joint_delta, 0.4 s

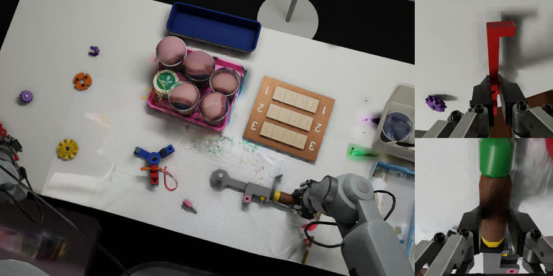R joints -58 61 -5 86 141 27 63, 327 -131 19, 0 27 -96, -100 5 1, 28. L joints 26 -23 80 -72 44 25 13, 293 627 19, 44 40 -81, -70 72 -3, 8. Camera 142 42 1317, 22 6 -97, 26 -97 0

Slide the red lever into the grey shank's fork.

R501498502499497502496472 L419657529346720390455492
